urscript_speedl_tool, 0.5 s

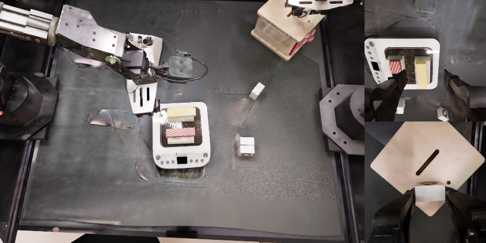R 314 643 534, -1 92 40, 100 1 2, 36. L -69 659 292, 20 98 0, -4 1 100, 48. Camera 800, 0 94 33, 100 0 0

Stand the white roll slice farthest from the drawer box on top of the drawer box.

speedl(in_tool([-0.005, -0.001, 0.029, 0.00, 0.00, 0.00]), a=5) # right
rq_move(165) # right
speedl(in_tool([0.000, 0.000, 0.000, 0.00, 0.00, 0.00]), a=5) # left
rq_move(65) # left
